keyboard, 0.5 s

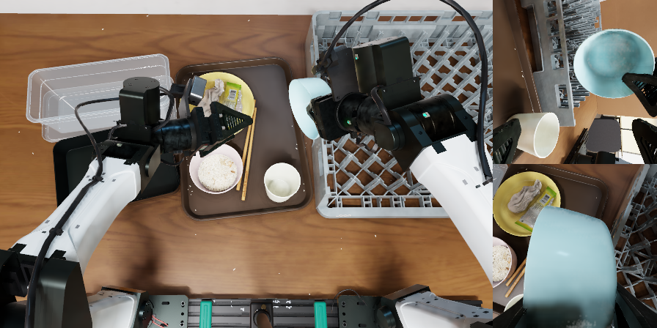R 138 559 298, -30 80 52, 90 6 42, 49. L -18 595 272, 90 34 27, 37 -92 -10, 88. Camera 786, 0 95 32, 100 0 0

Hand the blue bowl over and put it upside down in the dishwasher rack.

R> d37 f5 s27 i7 q5 l17 x41 L> d7 f3 s43 i11 e6 j15 z3
